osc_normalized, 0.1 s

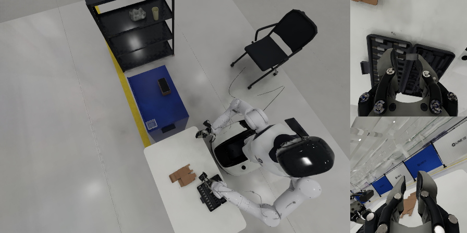R 350 -360 198, 89 -2 46, 25 -82 -52, 19. L 455 24 97, 8 -17 -98, -97 -24 -4, 32. Camera 641 -246 1531, -15 -27 -95, -88 48 0

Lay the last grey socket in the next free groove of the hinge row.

[-0.002, -0.002, -0.002, 0.005, -0.001, -0.005, 0.67, 0.016, 0.066, -0.032, 0.035, -0.042, -0.066, 0.62]
